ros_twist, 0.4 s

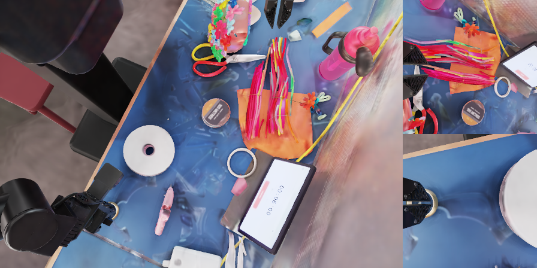R 82 -343 36, 0 0 -100, 99 -17 0, 3. L 294 291 185, 24 -51 -82, -90 -43 0, 14. Camera 296 -177 875, -8 16 -98, 91 42 0

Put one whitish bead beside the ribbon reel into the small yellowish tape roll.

right_twist: {linear: {x: -0.006, y: -0.025, z: -0.013}, angular: {x: -0.01, y: 0.00, z: -0.10}}
right_gripper: {position: 0.001}
left_twist: {linear: {x: 0.000, y: 0.000, z: 0.000}, angular: {x: 0.00, y: 0.00, z: 0.00}}
left_gripper: {position: 0.015}
